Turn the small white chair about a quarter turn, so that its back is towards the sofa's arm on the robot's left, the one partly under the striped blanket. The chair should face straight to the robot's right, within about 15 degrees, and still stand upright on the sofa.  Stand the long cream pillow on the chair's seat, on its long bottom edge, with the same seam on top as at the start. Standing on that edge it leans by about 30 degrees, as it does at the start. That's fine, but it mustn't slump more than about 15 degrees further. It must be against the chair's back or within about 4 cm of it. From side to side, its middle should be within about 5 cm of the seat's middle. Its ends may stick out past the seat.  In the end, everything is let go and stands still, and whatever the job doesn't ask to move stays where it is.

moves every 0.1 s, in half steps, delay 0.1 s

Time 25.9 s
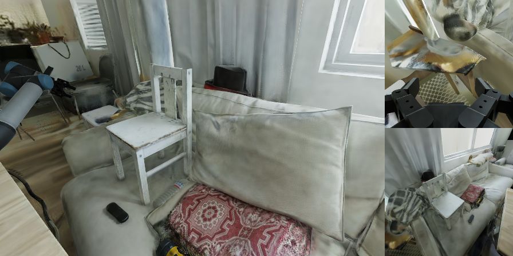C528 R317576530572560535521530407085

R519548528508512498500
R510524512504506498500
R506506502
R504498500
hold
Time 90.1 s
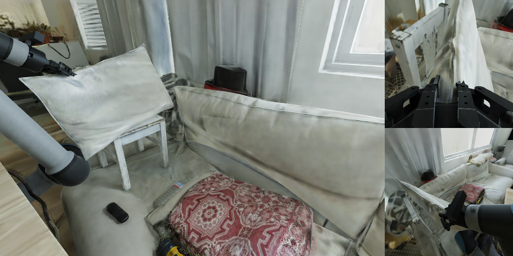C528 R382534437540559570589492456021

R504514504
R504514502
R504514502
R502514504
R504514504
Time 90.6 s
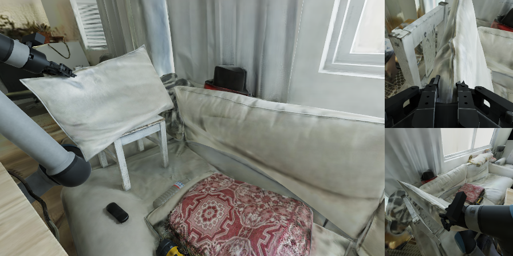C528 R382536436540559570589492456021

R504514504
R504516504
R504518504
R500500500500500500490
R500500500
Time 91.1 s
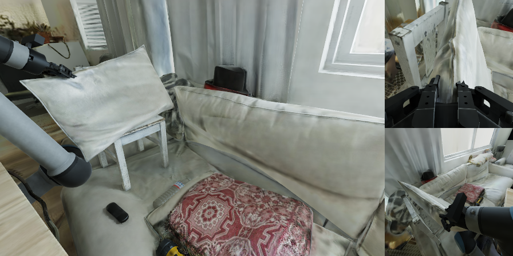C528 R382536436540558571589491456021

hold
R504510502
R504508504
R504508504
R502506502
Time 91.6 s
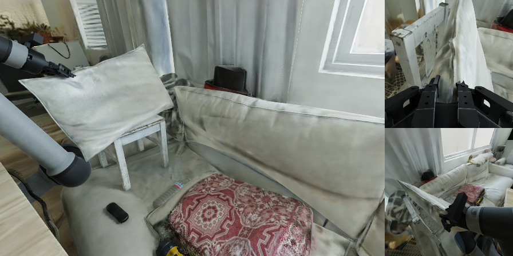C528 R382536436540558571589491456021

R502504500
hold
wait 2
R500502502500500500540
R500502502500500500540
R500502500500500500540
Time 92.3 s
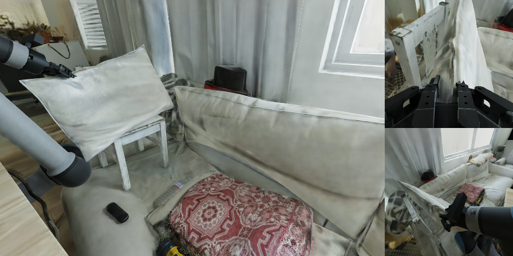C528 R382536436540558571589491456029

R500502500500500500535
R500502500500500500524
R500502500500500500512
hold
hold
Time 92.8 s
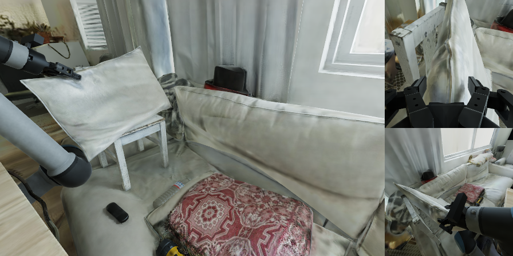C528 R382536436540558571589491456064

hold
hold
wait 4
R498490500502506498500
R496478498506512496500
R488464494510516494500
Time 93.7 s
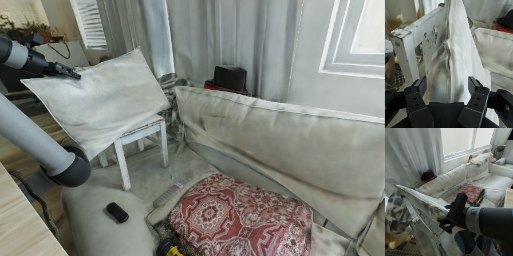C528 R382534436544556570588491453063

R482456492512516494500
R472446491512516496521
R468442491512518496521
R460440489512516496521
R458440489510514496510
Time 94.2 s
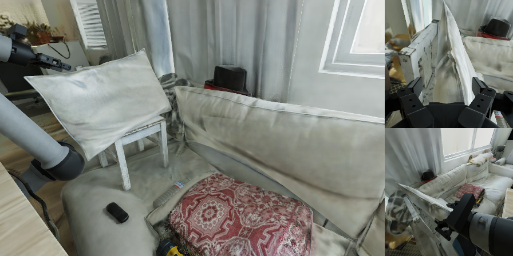C528 R377524435555549568580492441085

R470458491506506498500
R484478496
R494494496
R496494496
R496494496
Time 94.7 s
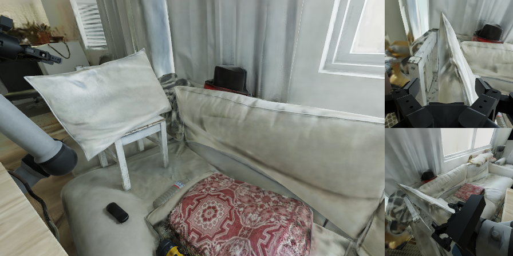C528 R374519434557547568579493439085

R496494498
R496496498
hold
hold
hold
hold
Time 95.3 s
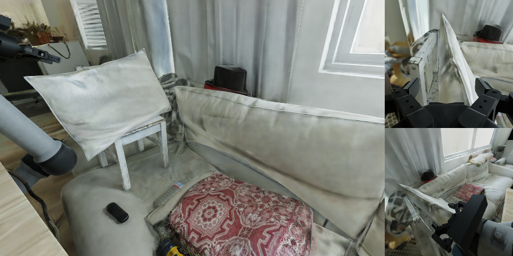C528 R373519434557546568579493438085

hold
hold
hold
hold
hold
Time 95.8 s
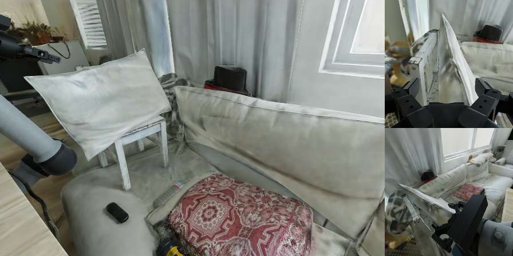C528 R373519434557546568579493438085

hold
hold
hold
hold
hold
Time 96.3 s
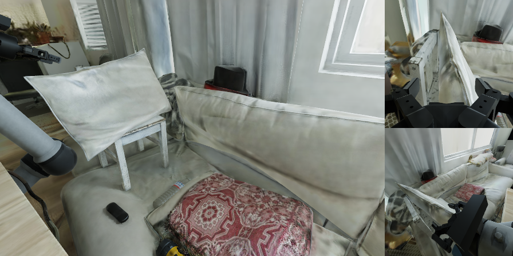C528 R373519434557546568579493438085

done
